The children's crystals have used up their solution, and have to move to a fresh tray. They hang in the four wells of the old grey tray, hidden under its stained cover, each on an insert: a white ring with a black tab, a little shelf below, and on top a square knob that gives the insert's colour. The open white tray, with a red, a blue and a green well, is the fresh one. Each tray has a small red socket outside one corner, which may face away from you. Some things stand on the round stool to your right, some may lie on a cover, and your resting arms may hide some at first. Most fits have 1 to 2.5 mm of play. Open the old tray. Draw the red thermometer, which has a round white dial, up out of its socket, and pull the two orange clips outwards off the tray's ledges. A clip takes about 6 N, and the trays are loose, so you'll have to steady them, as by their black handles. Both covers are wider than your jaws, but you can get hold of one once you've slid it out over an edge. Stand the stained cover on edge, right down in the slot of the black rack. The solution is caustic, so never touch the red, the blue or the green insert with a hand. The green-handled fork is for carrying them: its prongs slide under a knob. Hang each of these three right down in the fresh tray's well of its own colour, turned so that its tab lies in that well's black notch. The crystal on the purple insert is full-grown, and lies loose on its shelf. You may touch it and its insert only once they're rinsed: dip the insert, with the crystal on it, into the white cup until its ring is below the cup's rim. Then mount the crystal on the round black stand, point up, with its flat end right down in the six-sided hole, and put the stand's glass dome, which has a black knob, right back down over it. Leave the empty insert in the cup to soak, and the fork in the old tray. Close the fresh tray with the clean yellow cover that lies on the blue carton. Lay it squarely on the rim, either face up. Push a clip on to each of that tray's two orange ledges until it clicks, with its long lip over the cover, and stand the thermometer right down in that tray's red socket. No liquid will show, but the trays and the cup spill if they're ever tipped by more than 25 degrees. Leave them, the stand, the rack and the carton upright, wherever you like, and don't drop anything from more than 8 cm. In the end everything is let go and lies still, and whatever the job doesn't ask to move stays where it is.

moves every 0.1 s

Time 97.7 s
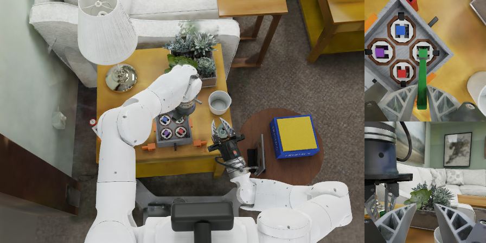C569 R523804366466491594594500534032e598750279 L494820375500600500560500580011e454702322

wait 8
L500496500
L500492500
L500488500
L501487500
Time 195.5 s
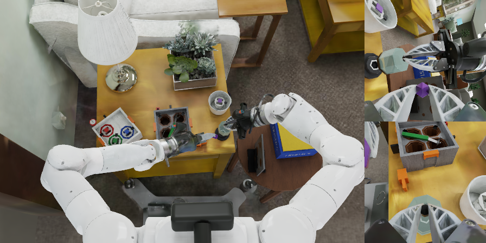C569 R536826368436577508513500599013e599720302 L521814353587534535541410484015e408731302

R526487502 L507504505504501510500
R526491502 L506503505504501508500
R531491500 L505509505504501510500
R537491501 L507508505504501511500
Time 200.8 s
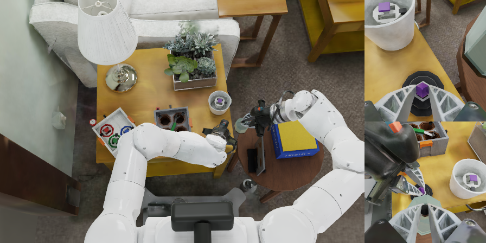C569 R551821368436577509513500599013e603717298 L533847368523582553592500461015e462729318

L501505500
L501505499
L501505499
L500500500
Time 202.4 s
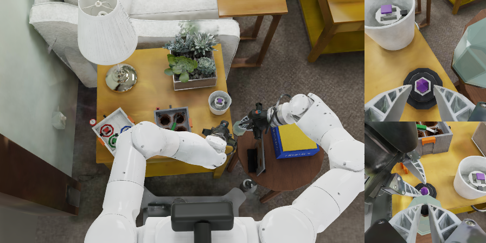C569 R550826367436577508513500599013e602719299 L533843366522582553592500461029e460726319

L497471497
L488472494
L479472492
L482481496
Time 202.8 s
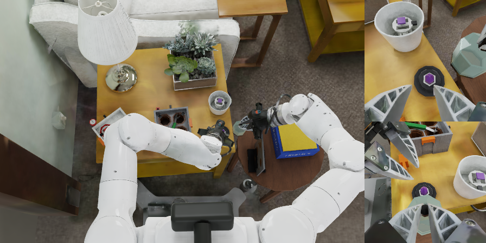C569 R550826367436577508513500599013e602719299 L528834363523581553592500461029e454718321

L482482496
L478480494
L476480494
L486487498
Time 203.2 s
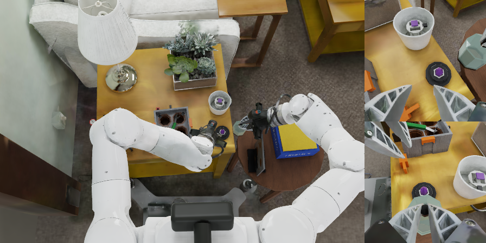C569 R550826367436577508513500599013e602719299 L520827360523581553592500461029e446711322

L489490498
L489489497
L488489498
L490491499
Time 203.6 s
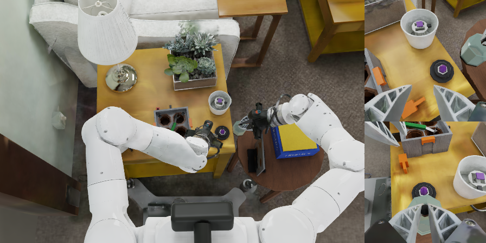C569 R550826367436577508513500599013e602719299 L516823359523581553592500461029e442707321

L492493499
L493494499
L495495500
L495495501
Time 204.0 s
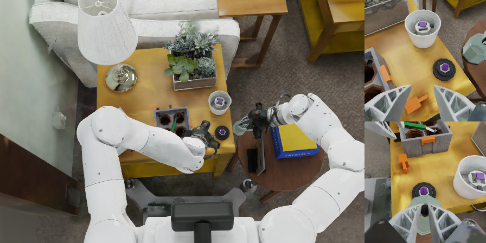C569 R550826367436577508513500599013e602719299 L513821358523581553592500461029e440705321

L495495500
L495495500
L496496500
L497497501
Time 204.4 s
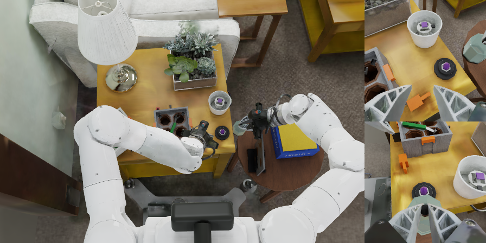C569 R550826367436577508513500599013e602719299 L512820357523581553592500461029e438704321

L499499502
L499499502
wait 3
R489501501
R478502502
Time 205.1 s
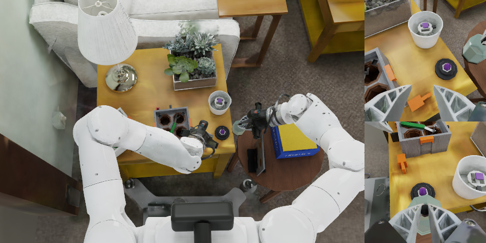C569 R548826368437577509514500599013e601719300 L511820358523581554592500461029e438703321

R470502501
R470502501
R472502501
R474502501
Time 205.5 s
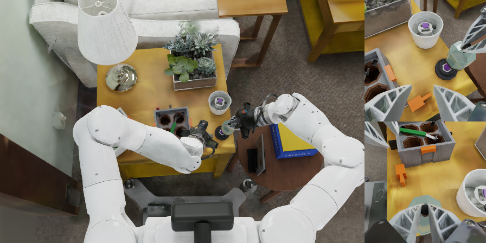C569 R537828369437577509513499599013e599720302 L511820358523581554592500461029e438703321

R480501501
R489501499
R496500499
R499505499
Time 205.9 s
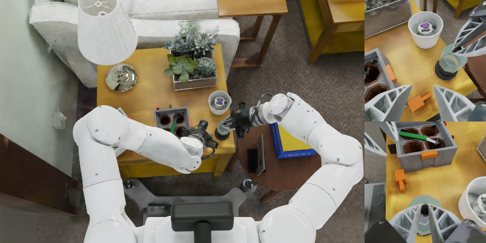C569 R534828369437577509513499599013e597720303 L511820358523581554592500461029e438703321

R499510499
R499511498
R499507498
R500506499
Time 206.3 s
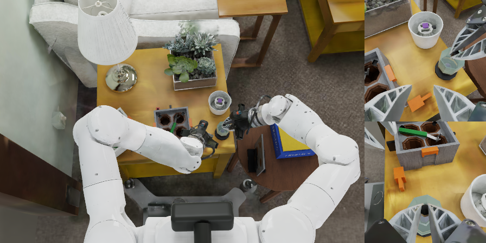C569 R533831369437577509513500599013e596722304 L511820358523581554592500461029e438703321

R500506499
R500506498
R500506499
R500507499
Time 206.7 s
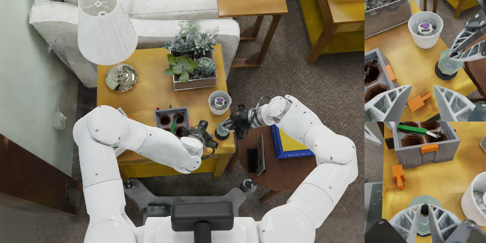C569 R534833369437577509513499599013e595723304 L511820358523581554592500461029e438703321

R499506499
R499504498
hold
hold
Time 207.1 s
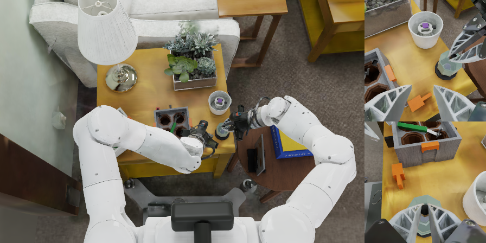C569 R533834369437577509513500599013e595724305 L511820358523581554592500461029e438703321

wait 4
R500502500
R500504500
R500505500
R500505499
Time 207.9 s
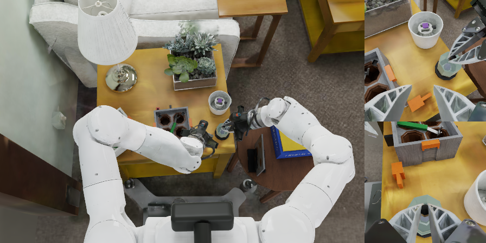C569 R533836368436577509513500599013e594725305 L511820358523581554592500461029e438703321

R500506499
R500505499
R500505499
R500505500
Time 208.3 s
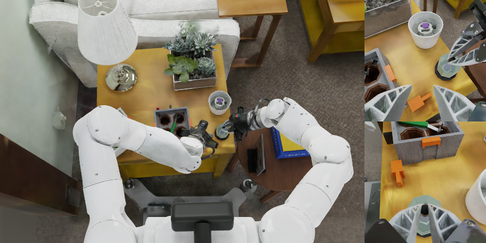C569 R533837368436577509513500599013e593726305 L511820358523581554592500461029e438703321

R500505500
R500500500
R500500500
R500499500
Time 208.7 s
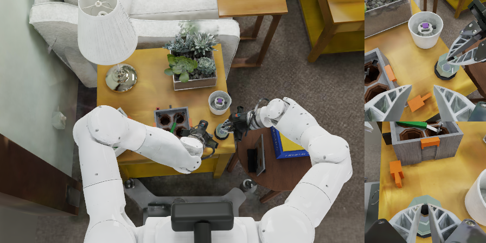C569 R533837369436576509513500599013e593726305 L511820358523581554592500461029e438703321

hold
hold
R501500500500500500521
R501500500500500500521
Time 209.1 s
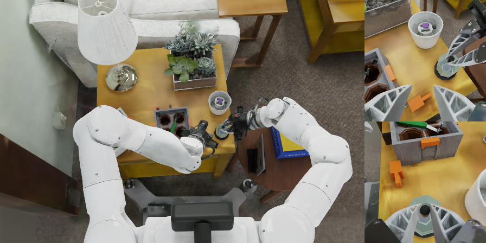C569 R533837369436577509513500599018e593726305 L511820358523581554592500461029e438703321

R501500499500500500514
hold
hold
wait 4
R506492500
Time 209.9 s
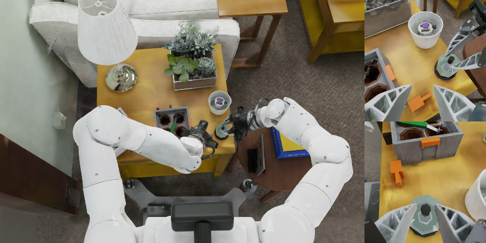C569 R533837368436576509513500599032e594726305 L511820358523581554592500461029e438703321

R513485499
R518480499
R519480499
R512487500
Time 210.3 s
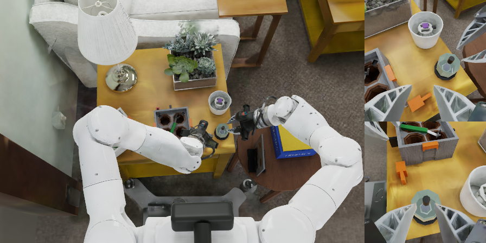C569 R539830368436576509513500599032e598722302 L511820358523581554592500461029e438703321

R505495501
hold
hold
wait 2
R501499501e500499500
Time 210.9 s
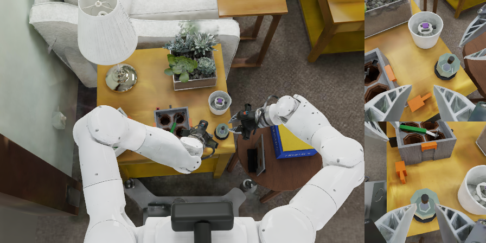C569 R539830368436576509513500599032e599721302 L511820358523581554592500461029e438703321

R503497503501502500500e501495500
R507493507501504500500e503489500
R511488511502507499500e505483499
R516484516503510498500e507478498
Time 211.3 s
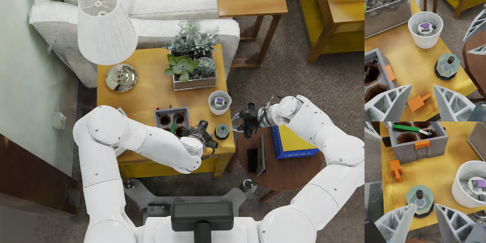C569 R543828370438577514521499598032e600716302 L511820358523581554592500461029e438703321

R522481515502512498500e508474496
R529480516502515498500e509471494
R536480515502517497500e510469492
R543480511501520497500e510467488
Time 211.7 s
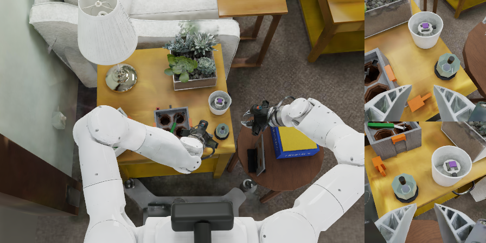C569 R554824373445579526539497592032e603707300 L511820358523581554592500461029e438703321

R549480508501523497500e511467485
R555482503501525497500e511469481
R557485496500527497500e511471479
R558488489499528497500e511474477
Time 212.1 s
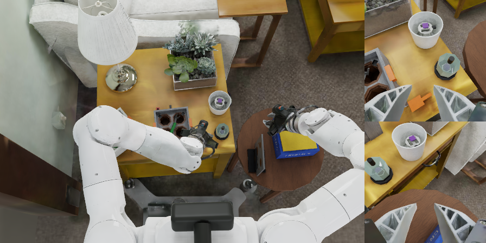C569 R579820370464583543573496569032e608694292 L511820358523581554592500461029e438703321

R555491481498528498500e510478475
R551494475497527499500e510481475
R545497470496526500500e509485475
R537500468496524500500e508488477
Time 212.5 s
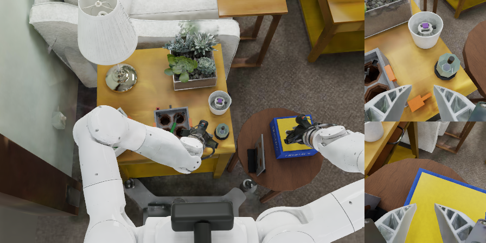C569 R601821357484587546593498536032e612687283 L511820358523581554592500461029e438703321

R529502467496522500500e507491479
R521503468496519501500e505494481
R513503473497515501500e504496485
R508502481497511501500e503497489
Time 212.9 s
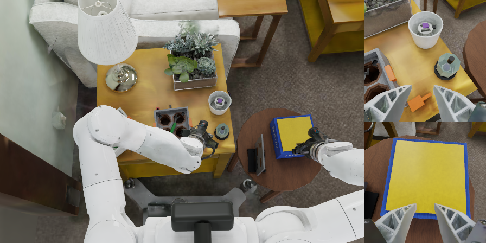C569 R609823344495590543599499514032e614685277 L511820358523581554592500461029e438703321

R503501489498506501500e502499493
R502499498e501499497
hold
hold
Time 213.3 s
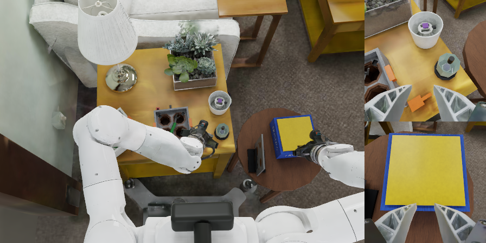C569 R610824341496591542600500509032e614685275 L511820358523581554592500461029e438703321

hold
hold
R500499501501500500519
R500499501501500500519
R500500500500500500510
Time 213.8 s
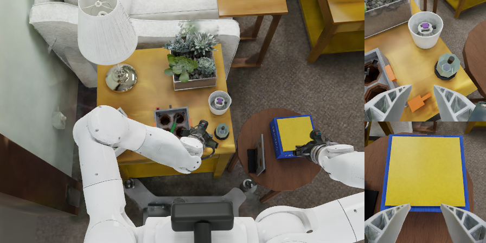C569 R610823341496590542600500508050e614685275 L511820358523581554592500461029e438703321

hold
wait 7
R499501515
R498503530
R499504527
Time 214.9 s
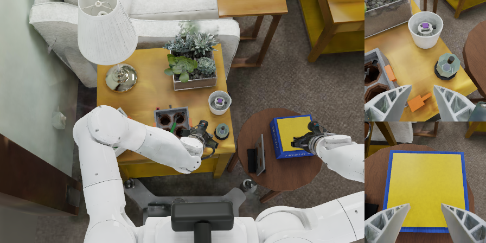C569 R609822350496590544600500509050e615688276 L511820358523581554592500461029e438703321

R501510518
R499510524
R498507523
R498510520
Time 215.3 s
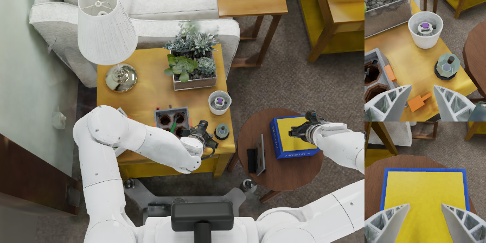C569 R608824362496590543600501508050e612692285 L511820358523581554592500461029e438703321

R498508527
R498506526
R498508524
R497508529
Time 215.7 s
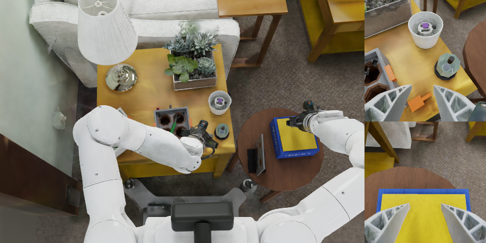C569 R608826374496590543600501508050e606695295 L511820358523581554592500461029e438703321

R496506527
R497514514
R498520507
R498519502
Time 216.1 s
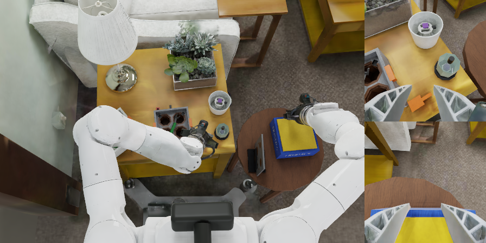C569 R607830380497590543600500508050e602700301 L511820358523581554592500461029e438703321

R498515499
R498509499
R498503500
R498500497
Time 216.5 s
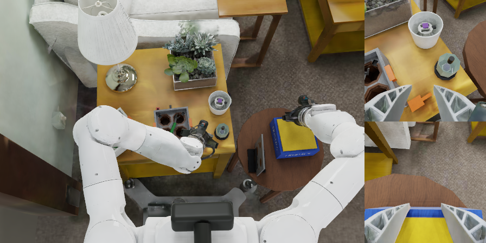C569 R607833380497591542600500508050e601702303 L511820358523581554592500461029e438703321

R499500494
R500500492
R501500491
R501501490
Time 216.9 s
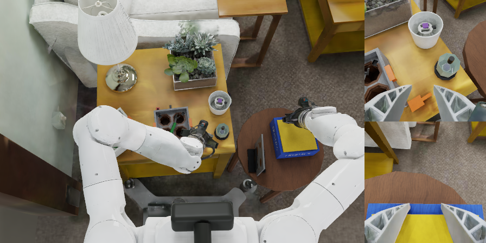C569 R607833378496590543600500508050e602701301 L511820358523581554592500461029e438703321

R501501489
R501502489
R501502489
R500502488
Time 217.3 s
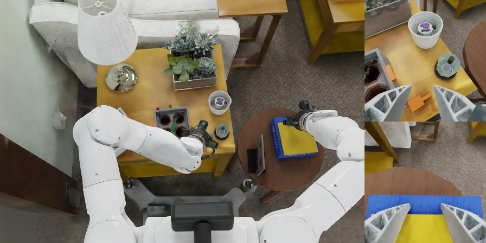C569 R607833375496590543600500508050e603700300 L511820358523581554592500461029e438703321

R500501488
R500501489
R501501491
R501502492
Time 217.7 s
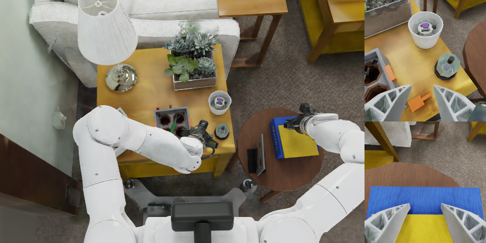C569 R608833372496590543600500508050e605699298 L511820358523581554592500461029e438703321

R501502492
R500502491
R500502491
R500502493
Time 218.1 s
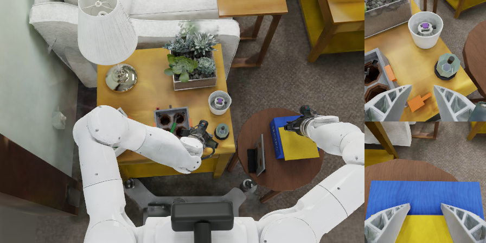C569 R608833370496590543600500508050e606698297 L511820358523581554592500461029e438703321

R500501496
R500501497
R500501497
R500501497
R500501497
R500501498
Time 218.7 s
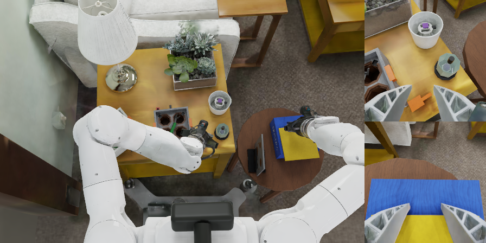C569 R608833369496590543600500508050e606698296 L511820358523581554592500461029e438703321

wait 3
R500494501
R499486503
R499477505502499499500
R499471507505498498500
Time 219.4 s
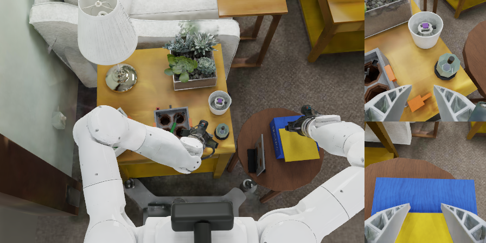C569 R608829368497591542600499510050e607694293 L511820358523581554592500461029e438703321

R500468503509496496492
R499466500512493494492
R498466498512493494484
R497466500513493494484
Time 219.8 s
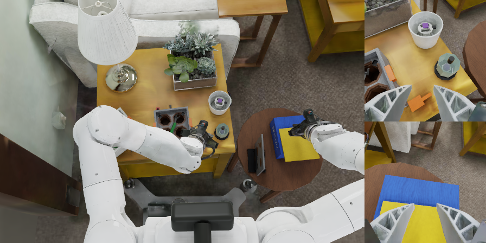C569 R609820364501586551598488518038e611689284 L511820358523581554592500461029e438703321

R497467502512494494487
R496469501511495494494
R497469503512495493500
R497471501511494493500
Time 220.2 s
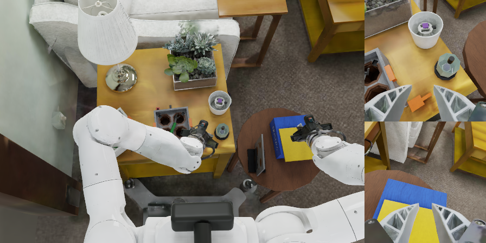C569 R609809361505576565594474524025e613683276 L511820358523581554592500461029e438703321

R498473497510494491500
R500474494510494489500
R499481487510494489500
R500486483510494488500
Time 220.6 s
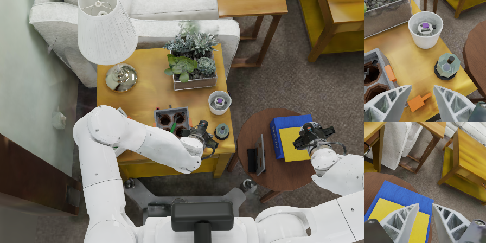C569 R610801357511565576586456526025e612678275 L511820358523581554592500461029e438703321

R499494477509495488500
R499499474508496488500
R500503471507497488500
R500504470507498487500
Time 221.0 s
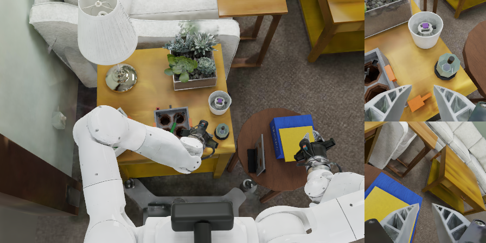C569 R611798349516553583575438524025e613681275 L511820358523581554592500461029e438703321

R500505470506499487500
R500507470506499487500
R501509473506499487500
R503513475505501487500
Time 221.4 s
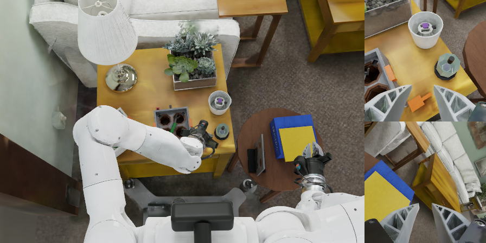C569 R611799338524538590556420519025e618697266 L511820358523581554592500461029e438703321

R504517478505502487500
R504521480506502487500
R505523483505503488500
R505524486504505489500
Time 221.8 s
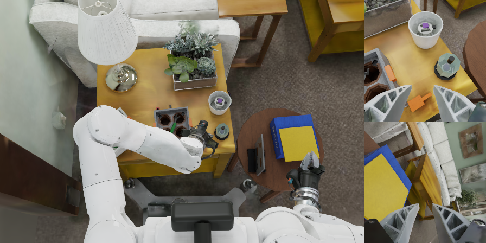C569 R611806331530526592538408513025e618717245 L511820358523581554592500461030e438703321

R504521491505504488500
R503521493506504488500
R503521494505504487500
R502519495505504488500
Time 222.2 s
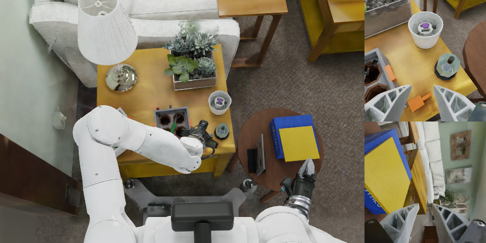C569 R612814327536515592522403507025e612733234 L511820358523581554592500461030e438703321

R502516496504503491500
R502512498503503492500
R502509499503503493500e480523490
R501508499502502495500e482519490
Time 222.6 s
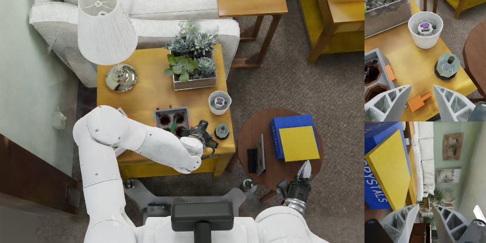C569 R612819326540505591508400502025e603745230 L511820358523581554592500461030e438703321

R502509496501502496500
R502508496500502496500
R502505499501501496500
R501504499502501497500
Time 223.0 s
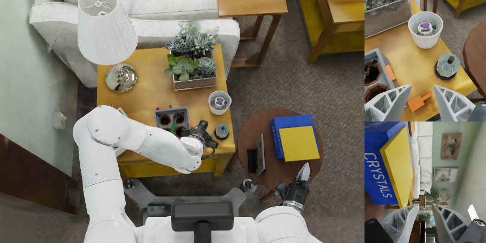C569 R612822324542502591502400501025e599749229 L511820358523581554592500461030e438703321

R502505499501501497500e487511494
R501504500e488509493
R503504497
R502503498
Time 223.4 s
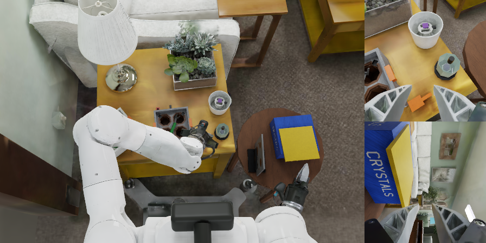C569 R612823324543500590500400500025e596752227 L511820358523581554592500461030e438703321

R502500500
R502500500
R502500500
R502500500
R502500500
R502500501
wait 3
R501512507
R501524513
R500518511
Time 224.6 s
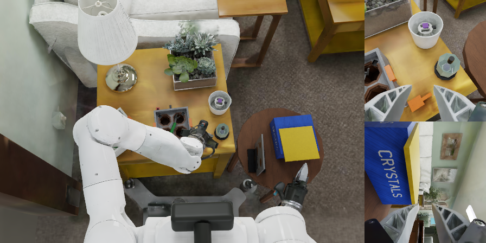C569 R613829326543501590500400501025e593756230 L511820358523581554592500461030e438703321

R499513514
R499514515
R499511512e486514508
R498503512e490509505
